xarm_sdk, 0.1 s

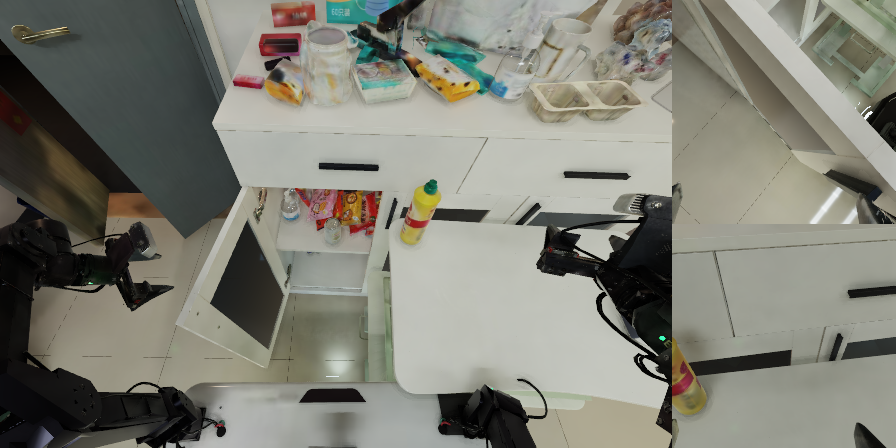R 230 -370 648, 89 -21 -41, -23 -97 0, 87. L 272 371 441, 34 -47 -81, -81 -58 1, 87. Camera 25 -7 993, 55 0 -83, -1 -100 0
right.set_servo_cartesian([229.7, -370.2, 648.2, -179.6, -65.8, -13.6])
right.set_gripper_position(846)
left.set_servo_cartesian([271.6, 371.3, 441.2, 179.6, -35.5, -54.1])
left.set_gripper_position(841)

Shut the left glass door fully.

right.set_servo_cartesian([229.7, -370.0, 648.1, -179.4, -65.7, -13.8])
right.set_gripper_position(848)
left.set_servo_cartesian([270.1, 368.8, 430.8, 179.5, -35.1, -55.2])
left.set_gripper_position(457)
